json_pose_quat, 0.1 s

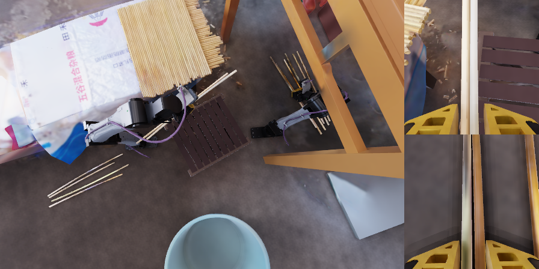R 250 -621 13, 61 28 -74, 40 -92 -1, 16. L 103 59 388, 41 -62 -67, -85 -53 -4, 16. Camera -114 26 1028, 13 -1 -99, -9 -100 0
{"right": {"position": [0.250, -0.621, 0.013], "rotation": [0.079, -0.914, -0.189, -0.349], "gripper": 0.016}, "left": {"position": [0.103, 0.059, 0.388], "rotation": [0.183, 0.795, -0.450, 0.363], "gripper": 0.016}}

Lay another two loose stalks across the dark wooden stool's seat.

{"right": {"position": [0.251, -0.622, 0.003], "rotation": [0.074, -0.920, -0.190, -0.333], "gripper": 0.000}, "left": {"position": [0.048, 0.031, 0.371], "rotation": [0.184, 0.802, -0.458, 0.336], "gripper": 0.000}}
